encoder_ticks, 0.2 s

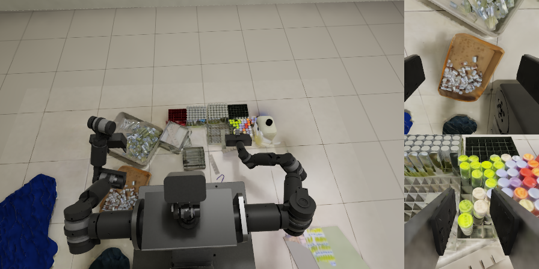R joints 156 -71 -41 64 -1 -41 -50, 604 -295 122, 79 -2 -62, -2 -100 0, 30. L joints -127 -90 104 -101 -13 136 -21, 418 405 323, 0 -1 -100, 1 -100 1, 86. Camera -100 -36 1480, 46 -2 -89, -5 -100 0
3828,1240,1577,2778,2038,1580,1479,30,606,1028,3231,904,1902,3594,1811,86

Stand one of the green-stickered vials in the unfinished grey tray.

3809,1220,1575,2746,2036,1579,1490,30,606,1028,3231,904,1902,3594,1811,86
